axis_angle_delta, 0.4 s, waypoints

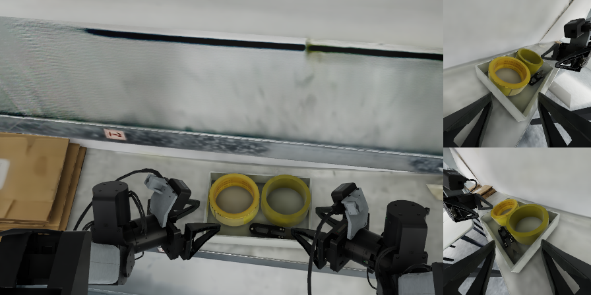R 359 -73 56, 49 79 -37, 73 -60 -32, 72. L 358 122 52, 51 -78 -38, -72 -62 31, 72. Camera -5 10 899, 52 9 -85, 10 -99 -5

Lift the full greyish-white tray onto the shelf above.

right position: -0.1 0.2 -1.8; rotation: -0.30 0.95 -0.01 1.2; gripper: 7.2
left position: -0.2 -0.8 -1.5; rotation: -0.13 0.93 0.33 1.8; gripper: 7.2
